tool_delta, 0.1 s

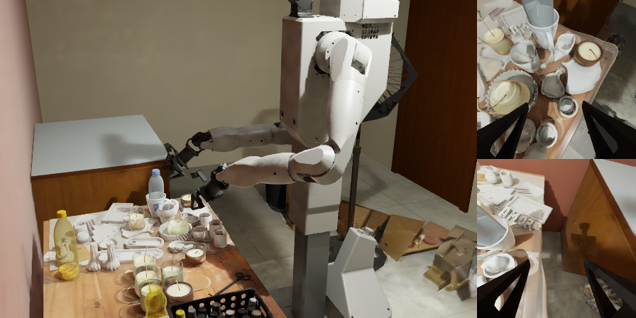R -321 827 2089, -74 65 -14, -31 -15 94, 89. L -154 856 1828, -52 77 39, 59 -1 81, 89. Base. Camera 958, 0 34 94, 100 0 0

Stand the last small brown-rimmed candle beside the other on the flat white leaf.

R500500500500500500499 L486481485498500503501 B500500500
